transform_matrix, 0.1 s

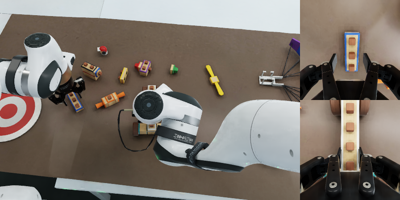R 388 47 50, 39 3 -92, 10 -100 1, 32. L 430 371 32, 1 1 -100, 62 -78 0, 60. Camera -7 8 859, 49 6 -87, 10 -99 -1
right matrix: 0.916 0.098 0.389 0.388 0.093 -0.995 0.032 0.047 0.390 0.006 -0.921 0.050; gripper: 0.032
left matrix: 0.781 0.625 0.014 0.430 0.625 -0.781 0.007 0.371 0.015 0.003 -1.000 0.032; gripper: 0.060

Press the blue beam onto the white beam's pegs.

right matrix: 0.916 0.098 0.389 0.388 0.093 -0.995 0.033 0.047 0.390 0.006 -0.921 0.050; gripper: 0.000
left matrix: 0.782 0.624 0.003 0.434 0.624 -0.782 0.002 0.369 0.004 0.000 -1.000 0.017; gripper: 0.059
